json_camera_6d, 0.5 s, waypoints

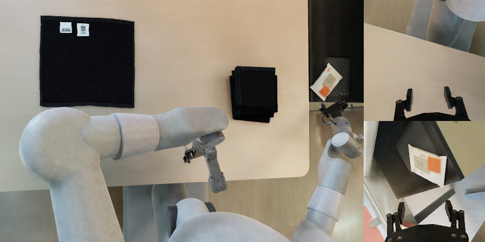R 623 -81 1034, 25 -64 73, -56 52 65, 70. L 51 124 864, -5 41 91, -92 33 -20, 55. Camera 1017, 20 -3 -98
{"right": {"position": [0.623, -0.081, 1.034], "rotation": [0.789, 0.569, 0.230, -0.561, 0.516, 0.647], "gripper": 0.070}, "left": {"position": [0.051, 0.124, 0.864], "rotation": [0.378, 0.851, -0.364, -0.924, 0.327, -0.196], "gripper": 0.055}}

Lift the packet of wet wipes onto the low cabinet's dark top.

{"done": true}
